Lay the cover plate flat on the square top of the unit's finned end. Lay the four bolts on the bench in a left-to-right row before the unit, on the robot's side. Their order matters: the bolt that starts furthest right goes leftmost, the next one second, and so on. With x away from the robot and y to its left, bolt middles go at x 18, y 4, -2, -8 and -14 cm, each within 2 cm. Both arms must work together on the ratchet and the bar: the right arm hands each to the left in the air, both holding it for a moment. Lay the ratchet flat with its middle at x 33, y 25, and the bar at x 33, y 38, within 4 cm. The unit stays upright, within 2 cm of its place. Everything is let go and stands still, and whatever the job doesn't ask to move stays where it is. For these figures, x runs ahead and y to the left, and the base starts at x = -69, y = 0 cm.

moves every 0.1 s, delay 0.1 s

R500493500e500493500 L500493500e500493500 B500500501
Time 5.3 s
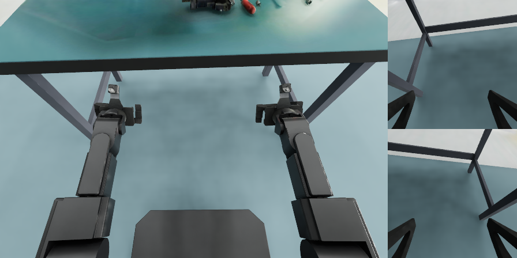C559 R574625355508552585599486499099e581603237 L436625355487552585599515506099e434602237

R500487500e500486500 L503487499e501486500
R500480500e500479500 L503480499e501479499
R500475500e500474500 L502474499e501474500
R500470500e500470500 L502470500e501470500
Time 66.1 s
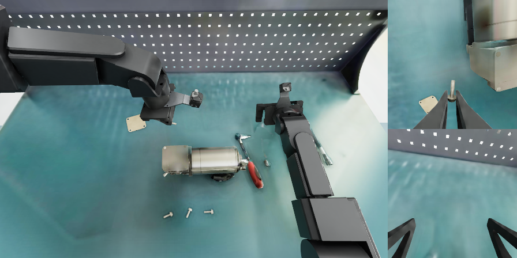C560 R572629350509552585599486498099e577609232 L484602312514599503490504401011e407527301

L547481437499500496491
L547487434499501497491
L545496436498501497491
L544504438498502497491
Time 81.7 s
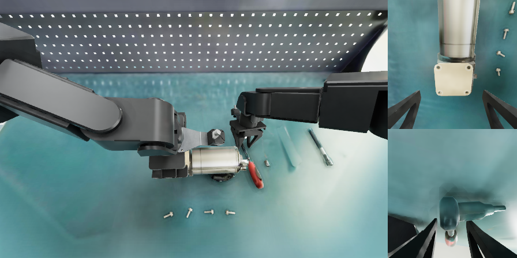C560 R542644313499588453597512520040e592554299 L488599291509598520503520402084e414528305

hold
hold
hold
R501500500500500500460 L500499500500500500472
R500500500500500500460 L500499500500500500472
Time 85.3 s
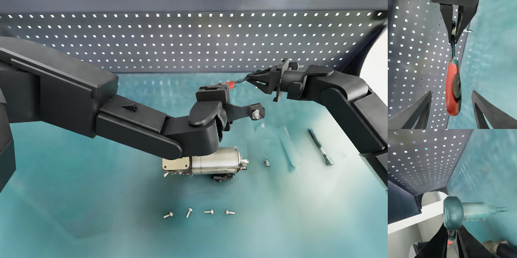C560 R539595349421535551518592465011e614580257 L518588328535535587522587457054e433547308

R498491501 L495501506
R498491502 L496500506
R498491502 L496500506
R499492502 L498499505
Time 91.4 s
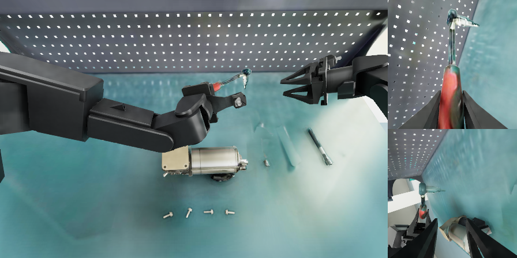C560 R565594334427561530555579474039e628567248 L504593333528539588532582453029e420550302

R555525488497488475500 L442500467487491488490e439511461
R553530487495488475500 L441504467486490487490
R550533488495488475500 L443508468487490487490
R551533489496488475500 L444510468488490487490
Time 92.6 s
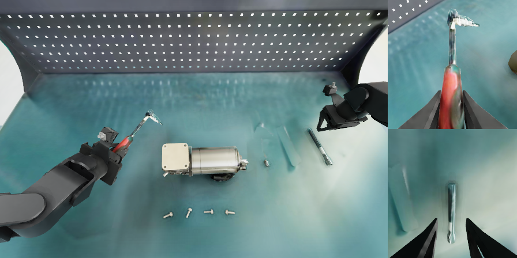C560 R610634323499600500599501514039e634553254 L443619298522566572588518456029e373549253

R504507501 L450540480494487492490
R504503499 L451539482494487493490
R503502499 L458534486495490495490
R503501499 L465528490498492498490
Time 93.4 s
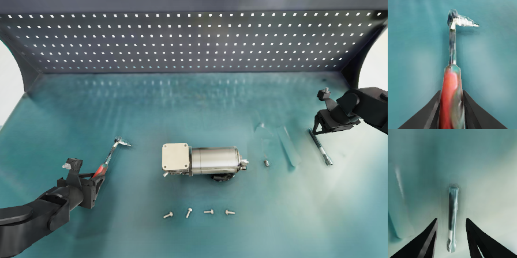C560 R610636323499600500599501515039e633553256 L423642289518570569597500474029e369548243

R504498501 L498507500
R504498500 L497503500e500502495
R503498500 L498500500e499500494
L498499501
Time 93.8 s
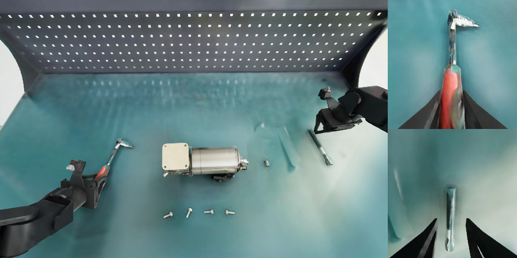C560 R611635323499600500599501514039e633553256 L423644288518571568597500475029e370550243

L499498503
L499498502
L499498502
L499498501
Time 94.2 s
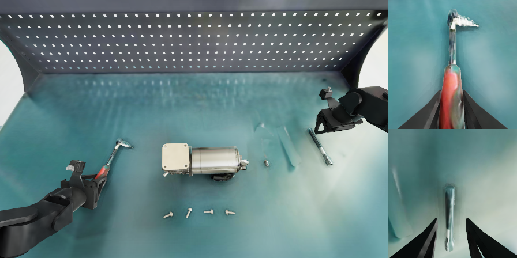C560 R611636323499600500599501514039e633553256 L423644289518571568597500474029e370550243

hold
hold
hold
R499507499 L500500500499500500528
R498514498500501500500 L500500500500500500528
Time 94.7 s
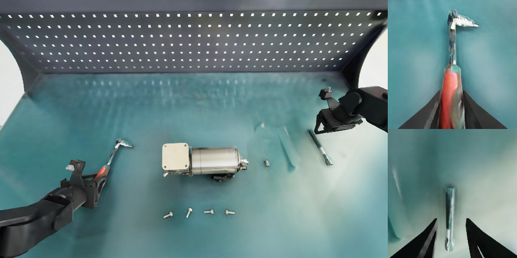C560 R611636323499600501599500514039e633553256 L423644289518571568597500474030e370550242

R499520496 L500499501500500500525
R496523495 L499500499499500500506
R496524492 L498496495
R497523491 L497490492
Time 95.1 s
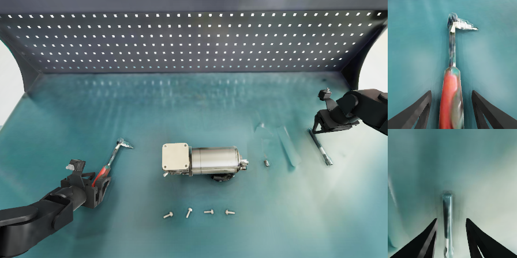C560 R611640325499600502599501512039e632554257 L423643289519570569597500474054e369548242

R499520491 L496479486
R498517492 L499470481
R498514491 L502466483
R498511491 L504467487
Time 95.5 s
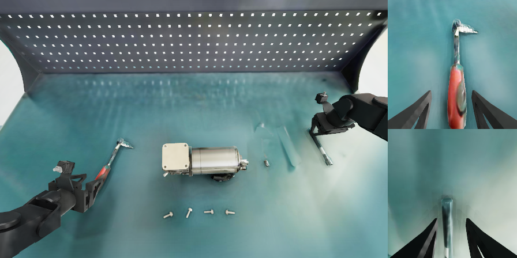C560 R611643325499600502599501511039e630556258 L420634285517570569597502475054e367542240

R497510491 L505475491
R497509492 L505483494
R497507494 L504491496
R498503498 L503495497
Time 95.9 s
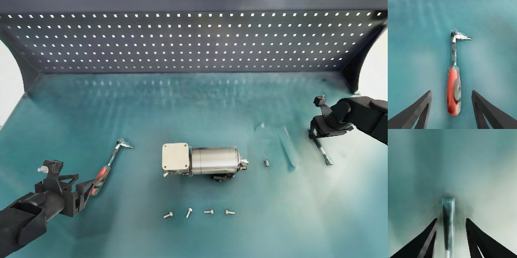C560 R611645323499600500599501512039e630557258 L420628283518570569597501474054e365536239

L502497498
L502498498
L502498498
L502498498
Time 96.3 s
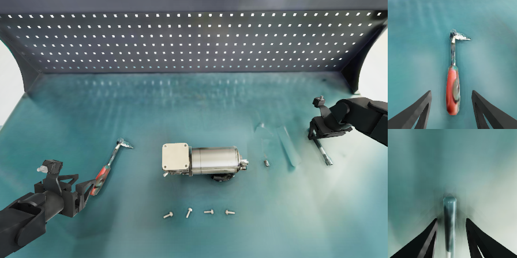C560 R611646323499600500599501512039e630557258 L421627283518570569597500474054e365536238

L501498498
hold
hold
hold
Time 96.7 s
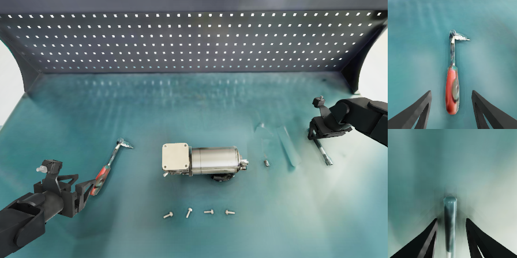C560 R611646323499600500599501512039e630557258 L421627283519570569597500474054e365535238

hold
R500499500500501500461 L501500500500500500494
R500499500500501500461 L501500500500500500494
R500499500500500500474
R500499500500500500485
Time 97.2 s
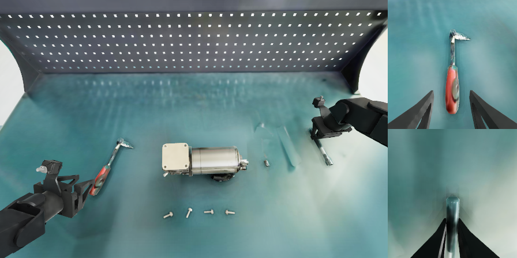C560 R611646322500600500599500512015e630558258 L421627282518570569597500474048e365535238

R500499500500500500485
R500499500500500500485
R500491500 L506495503501501501500
R500484500 L512490505502502503500
R494475504502502503490 L529479512505505504500
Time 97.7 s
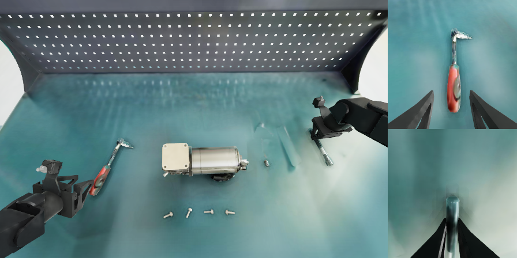C560 R610645322500600499599500512015e630557257 L421626283515571569596504474048e366537239

R492467507505506506490 L542472517506507504500
R482462514508511512490 L554464522508509504500
R472462516509514516490 L557462521509510506500
R464463517510515517490 L561464521510511507500
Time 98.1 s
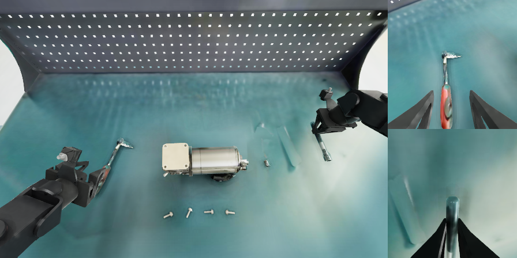C560 R604635325486599506599514496015e632555254 L436613291513565575591521465048e370546246

R460461519511515518490 L561467521510512508500
R456460520512516519490 L560472522509513510500e532537542
R454461521512516519490 L558473525511513512500e534531540
R446462520512514519490e487529494 L555477529513512513500
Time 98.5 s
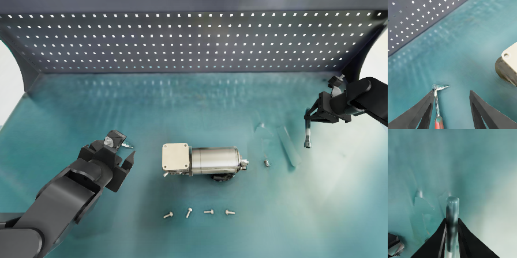C560 R591622332468591526588539473015e631560251 L460601297518558579579540453048e381560261

R443462520512514519490e481536496 L555477534515513514500
R440461520513515521490 L555480534515513516500
R441460519513515520490 L556480534516513517500
R442460517512516520490 L557483535517514517500e543507539
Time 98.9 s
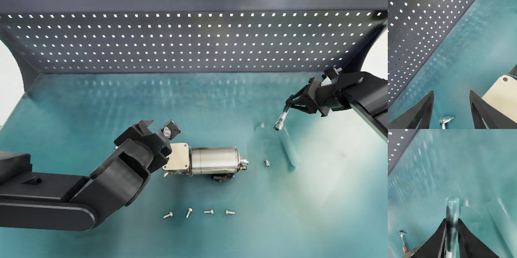C560 R571611340457576549567563461015e622574250 L482593308523547585557564449048e397567277

R440461516512515520490 L558485535517514518500e543503535
R438462513513515520490 L553488536517511517500
R438463511513515520490e428553500 L554487537518512517500
R445468507511513518490 L541494534514509514500
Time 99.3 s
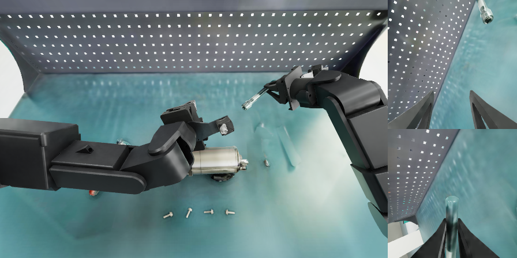C560 R550601346456557569539582458015e602592251 L505588319531534589530585457048e413567290

R454472506510512516490 L531501530510505511500e526495517
R471478503507507510490 L515506524505501507500e513501506
R485484502505504506490 L507504522
R495488502504502502490 L501503514
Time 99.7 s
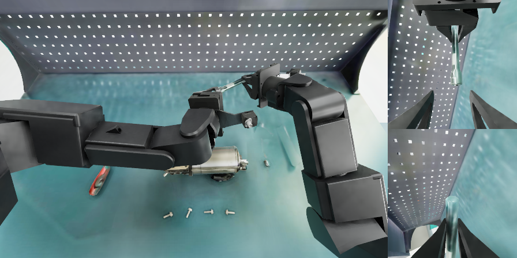C560 R535595348456545578521590461015e583603250 L514589326534530589519591463048e421565296

R500490501503502501490 L500502508
R500491500 L501499505
R500490500 L501499504
R501490501 L501499504
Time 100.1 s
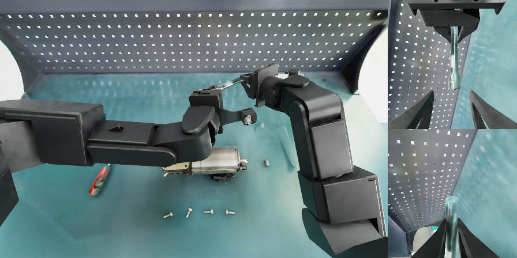C560 R535595348457544579520590461015e581604249 L514589327533530590519591463048e421566296

R501490501 L501499504
R500492501 L500499504
R500494501 L500500503
R500496501 L500499502
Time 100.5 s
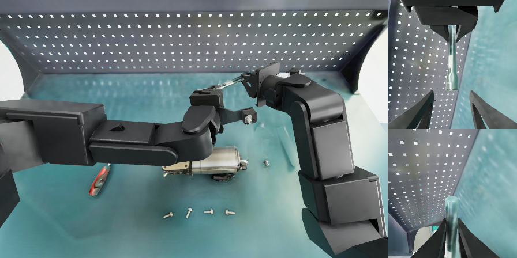C560 R535594348457543580520590462015e581604249 L514590328532530590519591463048e421566296

R500497501
R500498501
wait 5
L501502508
L503505516
L503506522
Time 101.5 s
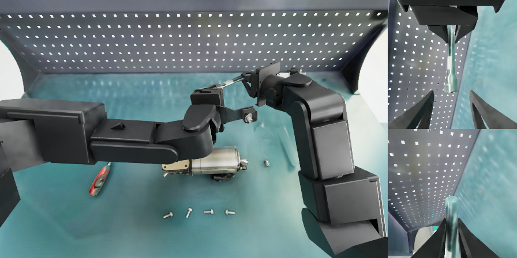C560 R535593348457542580520591462015e581604249 L515590331533530589519591462048e422565297

L504507522
L504506519
L503505516
L501502509
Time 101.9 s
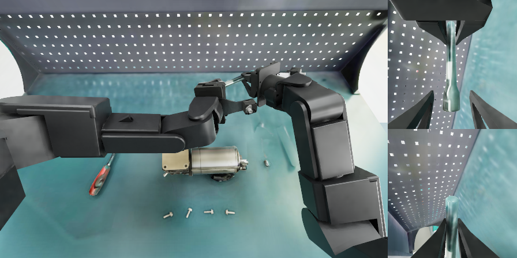C560 R535593348457542580520591462015e581604249 L517593338533530590519591463048e424565298

L499500504
hold
hold
L500499501500500499460
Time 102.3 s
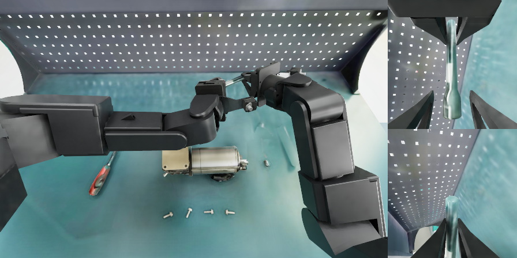C560 R535593348457542580520591462015e581604249 L517593338532530590519591463048e425565298

L500500501500500500460
L499500500500500500467
L499500500500500500480
L499500500500500500480
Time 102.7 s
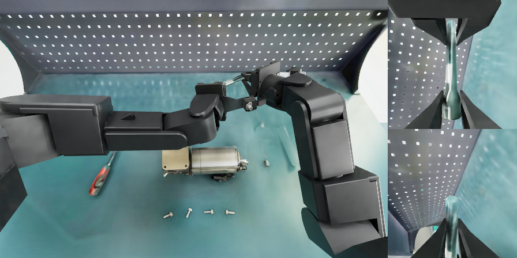C560 R535593348457542580520591463015e581604249 L517593339533530590519591463022e425565298

L499500500500500500480
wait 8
R500500500500500500525
R500500500500500500525
R500500500499500500522
R500500500499500500505
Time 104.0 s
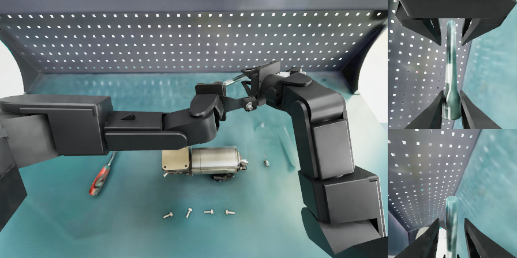C560 R535593348457542580520591463038e581604250 L517593339533530590519591463022e425565298

R500500500
hold
hold
R503499494
R506496489
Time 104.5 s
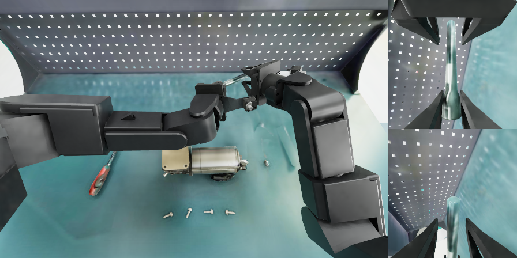C560 R536592348458542580520591462038e582604249 L517593339533530590519591463022e425565298

R513492480
R519494472
R531505471 L493499497499499499490
R536512474 L486498495498498498490
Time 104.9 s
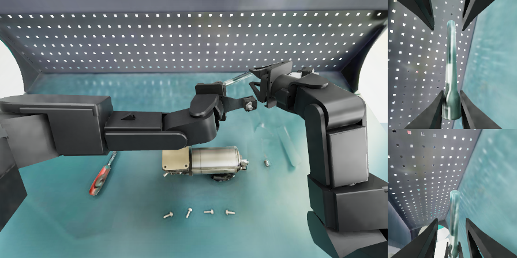C560 R542589341457541580519591464038e586604244 L517593339532530590520591463022e423565297

R536517480 L470496489495496495490
R532518482 L460493482493494492490
R520513488 L449491477492493489490
R514513491 L445492474491492487490
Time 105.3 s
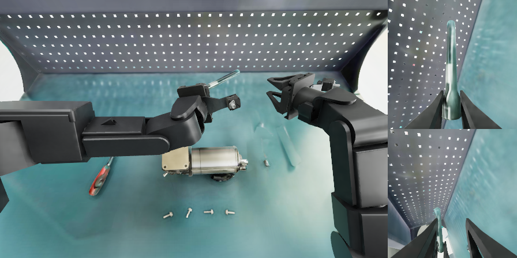C560 R553592336458541581519591464038e592603234 L501593335526535590531585458022e411564290

R505509494 L442497472490491487490e448503456
R504509495 L444500472489491487490e451501453
R503509495 L444504472490490486490
R502509495 L445506473491490487490
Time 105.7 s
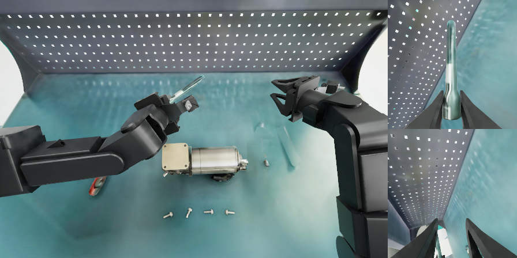C560 R554592336458540581519592465038e594603232 L477595325520543588551571453022e392564274

R502509495 L446511472491490488490
R502509495 L447515472492491489490
R502506497 L447518472491491489490
R501503499 L446519473491490490490
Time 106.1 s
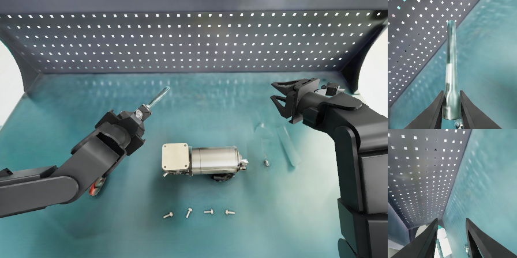C560 R554594334458542580519591463038e594602231 L455603315517552584569554453022e378557258

R501502500 L448520474493490490490e475475459
L450521474493490489490e479475462
L448524474492489490490
L445524478494490492490
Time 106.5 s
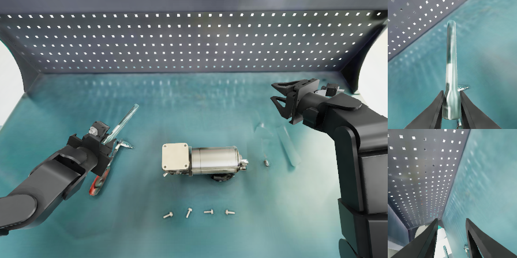C560 R555594334458542580519591463038e594602231 L435613304515559579584535458022e369547244

L444527479494489492490
L444530478493489493490
L446531479493490492490
L444532480493490492490
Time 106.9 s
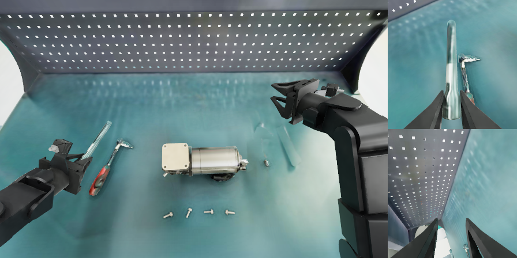C560 R555594334458542580519591463038e594602231 L416624295515565575594515469022e365538237

L442533480494490494490
L443532481494490494490
L454528485494492496490
L461523490496494498490
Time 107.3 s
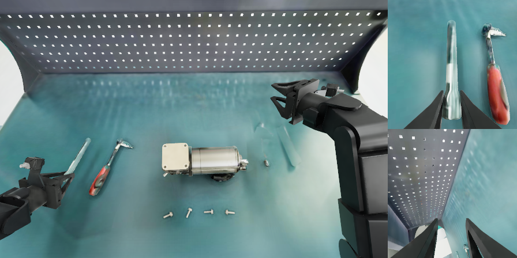C560 R555595334458542580519591463038e594602231 L398637287514570570598501480022e365534235

L478517496499497499490
L489517498
L500515499
L505513499
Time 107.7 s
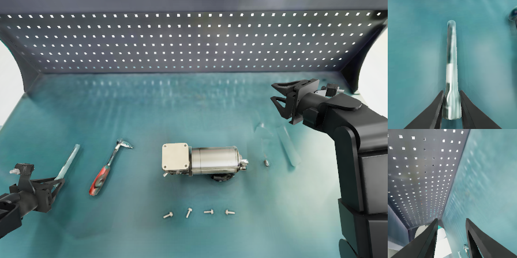C560 R555595334458542580519591463038e594602231 L392643286511570570599501483022e365536235

L502507498
L500504499
L501502499
L502501499
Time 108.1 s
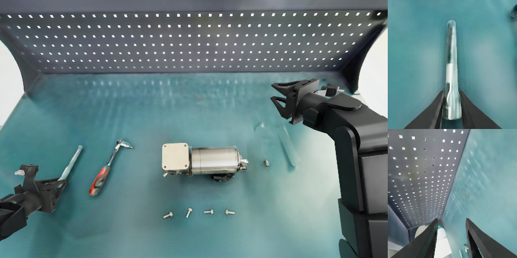C560 R555595334458542580519591463038e594602231 L392644286511570570599501483022e365538235

L503501499
L503501498
L503501499
L502501499
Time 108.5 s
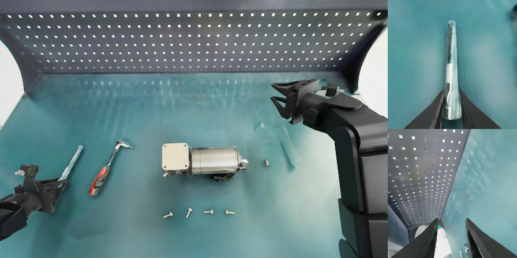C560 R555595334458542580519591463038e594602231 L392645286512570570598501483022e365538235

hold
hold
hold
L500499500500500500528
